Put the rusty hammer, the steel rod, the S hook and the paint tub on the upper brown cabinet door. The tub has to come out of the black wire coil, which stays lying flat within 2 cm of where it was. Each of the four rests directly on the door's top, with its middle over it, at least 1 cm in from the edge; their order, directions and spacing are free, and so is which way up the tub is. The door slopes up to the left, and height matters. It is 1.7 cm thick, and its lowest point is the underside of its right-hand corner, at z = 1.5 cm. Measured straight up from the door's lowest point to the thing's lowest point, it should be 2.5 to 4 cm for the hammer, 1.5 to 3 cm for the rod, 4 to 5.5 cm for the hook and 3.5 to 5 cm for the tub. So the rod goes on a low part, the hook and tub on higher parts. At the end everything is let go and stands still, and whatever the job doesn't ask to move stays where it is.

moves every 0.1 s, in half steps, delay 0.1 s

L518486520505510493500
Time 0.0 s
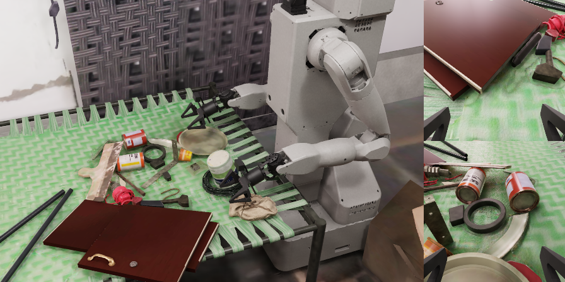C535 R469802717413537469466498594089e620790766 L512806601414539467465501594089e659790662

L538474542509520488500
L540468542508520490500
L544476537507520488500
L545474545510524485500
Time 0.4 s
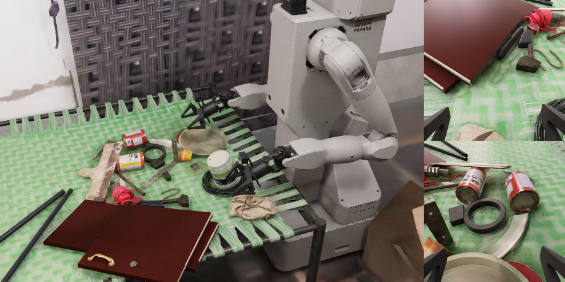C535 R469802717413537469466498594089e620790766 L517802607414546479476498597089e665787657

L537470539508520490500
L540470536506520489500
L547474547510524485500
L540472542509520488500
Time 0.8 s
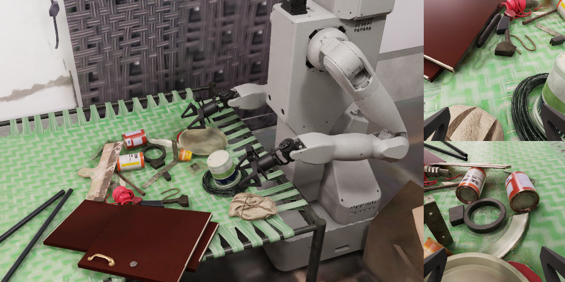C535 R469802717413537469466498594089e620790766 L526796617417556499493492599089e673783649

L533476544507520488500
L531482560510526485500e524480434
L520484544508518490500e516484444
L502500548501508496500
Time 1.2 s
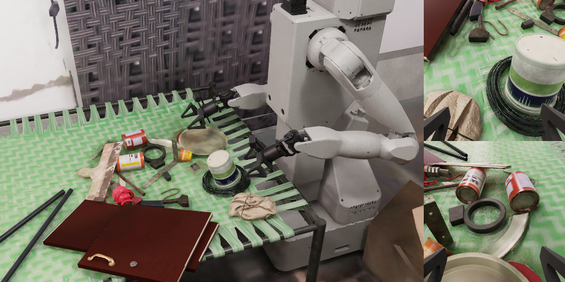C535 R469802717413537469466498594089e620790766 L531792624422561511504488599089e678780642

L487514557
L483514568
L486510544e491508514
L482510525e485510499
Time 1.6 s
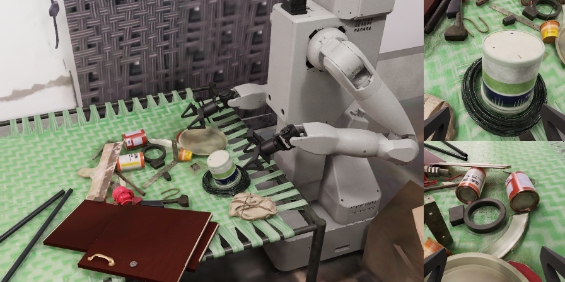C535 R469802717413537469466498594089e620790766 L530793636423562514507487599089e677780642

L480510520
L479508516
L483506511
L487508512
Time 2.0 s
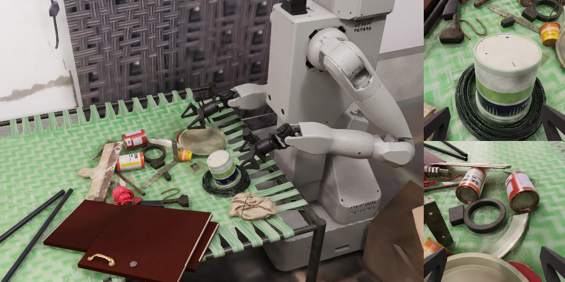C535 R469802717413537469466498594089e620790766 L526795639423562513507487599089e674782641

L487506512e488508491
L488506510e488506487
L490504511
L491506507
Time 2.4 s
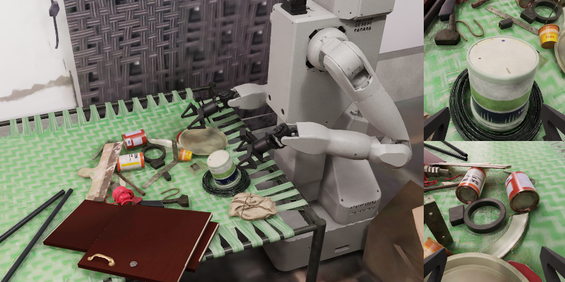C535 R469802717413537469466498594089e620790766 L523796641423562513506487599089e672784640

L495504509
L497502503
hold
hold
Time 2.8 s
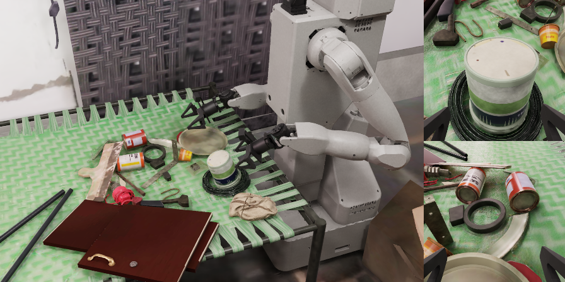C535 R469802717413537469466498594089e620790766 L523796642423562513506487599089e671784640

hold
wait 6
L485506505
L473510509
L469508510
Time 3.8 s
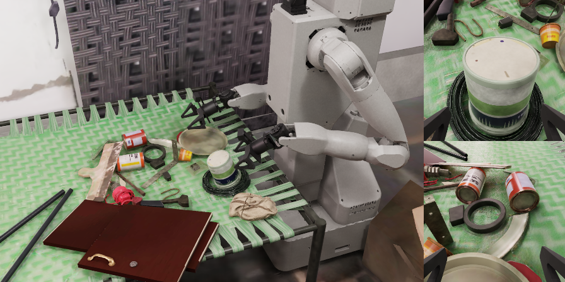C535 R469802717413537469466498594089e620790766 L520798643423563513506487599089e669786640

L475502504e477512483
L480502503e482508479
L483500505
L485500499
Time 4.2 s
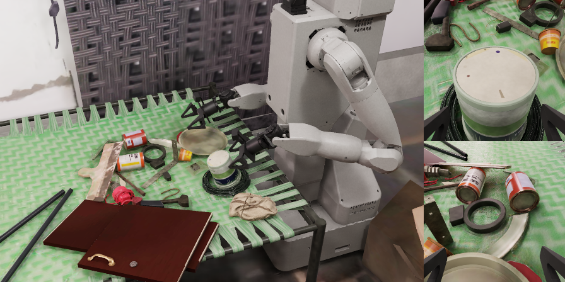C535 R469802717413537469466498594089e620790766 L516799644423562513506487599089e664788639

L484498503
L486500503e486506480
L486500503e487504476
L492498504
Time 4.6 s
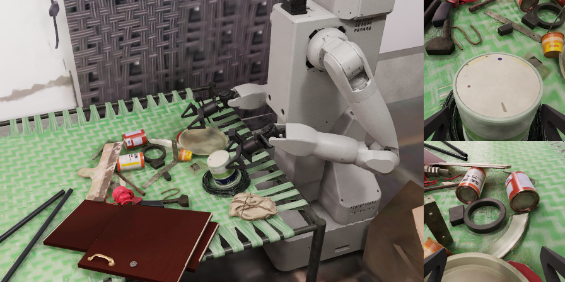C535 R469802717413537469466498594089e620790766 L513799644423562513505487599089e661790638

L497500497
hold
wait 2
L497500501
L493500502
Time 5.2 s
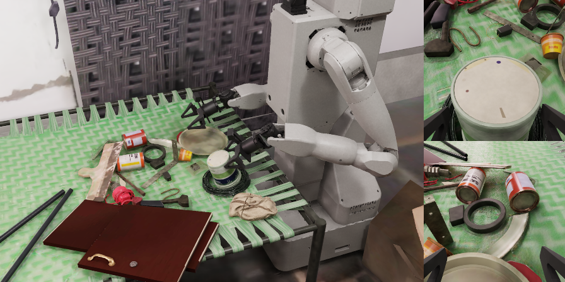C535 R469802717413537469466498594089e620790766 L513798644423562513506487599089e660790636

L489500502
L488498504e488502474
L493498502e493500474
hold
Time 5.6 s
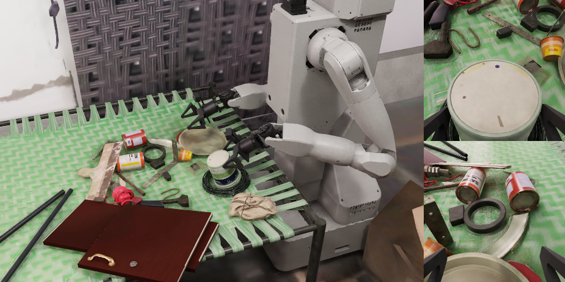C535 R469802717413537469466498594089e620790766 L511798645423562513505486599089e658791635

L500500500499502502460
L500502500499500502460
L500502500500500500460
L500500500500500500460
